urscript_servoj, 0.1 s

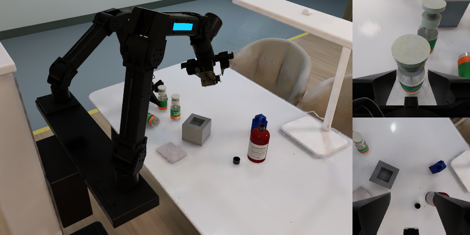R joints 23 103 86 -42 2 149, 425 -82 331, 46 19 -87, 73 -63 25, 64. L joints 18 152 81 -8 54 -102, 438 252 47, 34 -72 -61, -91 -42 -1, 52. Camera -269 -857 871, 47 67 -57, 82 -58 0
servoj([0.3970, 1.7900, 1.5050, -0.7406, 0.0383, 2.5998]) # right
rq_move(61) # right
servoj([0.3118, 2.6457, 1.4072, -0.1314, 0.9381, -1.7839]) # left
rq_move(97) # left

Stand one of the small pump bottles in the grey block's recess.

rq_move(65) # right
servoj([0.3082, 2.6486, 1.3965, -0.1242, 0.9273, -1.8004]) # left
rq_move(163) # left
